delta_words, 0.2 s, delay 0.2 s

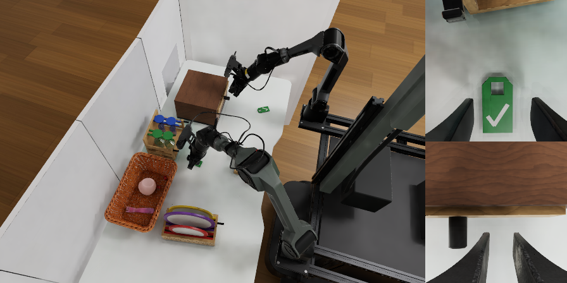R 88 980 875, -47 87 13, 29 1 96, 18. L -76 1069 569, -23 97 10, 39 0 92, 48. Camera 1107, 0 85 52, 100 0 0

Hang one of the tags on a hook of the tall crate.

R right 15 down 13 near 5 tipright 4 close 2 L left 8 down 21 near 1 ccw 1 close 1
